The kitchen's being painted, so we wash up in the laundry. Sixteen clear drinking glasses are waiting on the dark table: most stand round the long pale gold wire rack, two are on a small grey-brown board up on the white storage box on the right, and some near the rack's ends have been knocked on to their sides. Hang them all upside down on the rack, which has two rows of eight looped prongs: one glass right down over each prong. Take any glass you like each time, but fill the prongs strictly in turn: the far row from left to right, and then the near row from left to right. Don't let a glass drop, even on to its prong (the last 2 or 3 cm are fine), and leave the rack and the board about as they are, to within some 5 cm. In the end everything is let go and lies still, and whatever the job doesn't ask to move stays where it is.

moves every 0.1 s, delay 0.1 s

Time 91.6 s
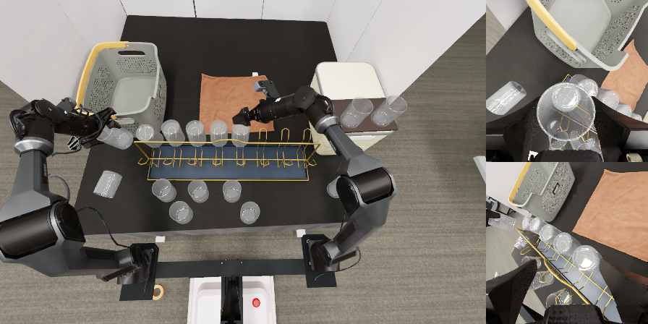C566 R503653352432570520569553549097 L401657335511591541574465558066

R508492496490515507500 L545473499507499482490
R508492496491514507500 L547478499505500482490
R509492496491514507500 L550481498504500481490
R510493495491514508500 L551482497503501481490
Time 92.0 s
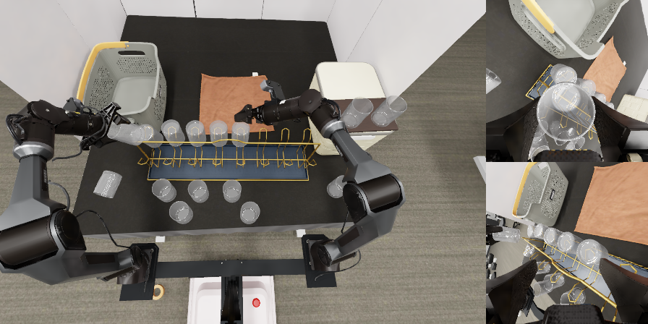C566 R505650350430568522571563533097 L413652335525586545565450558066

R509494496491514508500 L548483496503501482490
R509494496491514508500 L549482496502501481490
R509493495490515508500 L550481495502502480490
R509493495491514507500 L546481496502502481490
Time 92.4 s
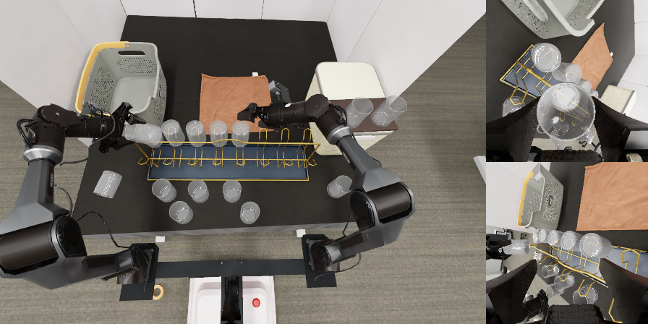C566 R507648348428565525569570519097 L425651335538581545556441558066

R509493495491514508500 L547481495501502481490
R509494495490515508500 L549480494500502480490
R509495496491513507500 L545480494500502481490
R509494495491514508500 L546479494500503480490
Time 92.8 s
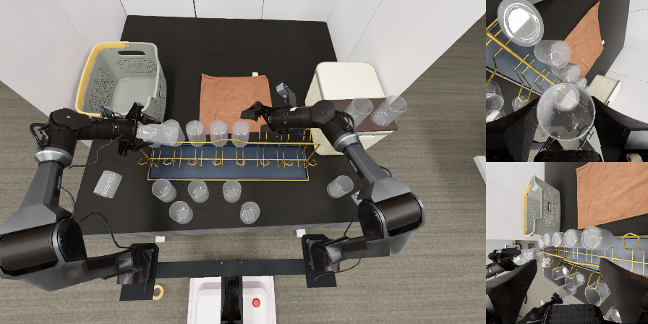C566 R510645346427562529564577500097 L440649333555572542543432559066

R510494495491515508500 L548478493500503479490
R509495496492514508500 L543478494500503481490
R509495496491514508500 L544477493499503481490
R510495495490514508500 L545476493499503480490
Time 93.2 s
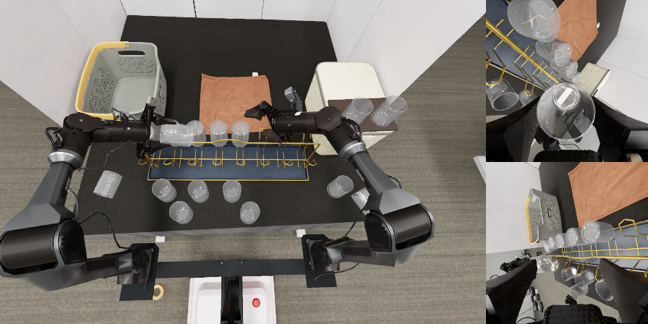C566 R512643343427559534557581484097 L452647332568562539532427561066

R509495495491513508500 L542478494499503481490
R509495495492513508500 L543478494498503480490
R509496495491514508500 L545478495498503480490
R509496496491514508500 L544479495498503481490
